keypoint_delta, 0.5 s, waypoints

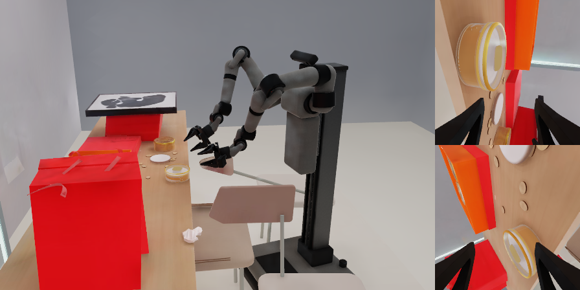R -138 702 1928, -79 47 -39, 50 87 5, 58. L -73 715 1777, -97 23 -5, -23 -97 -2, 49. Camera 804, 0 34 94, 100 0 0

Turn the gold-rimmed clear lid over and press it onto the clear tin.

R500500500498496499503504500 L498499499500494501501503501
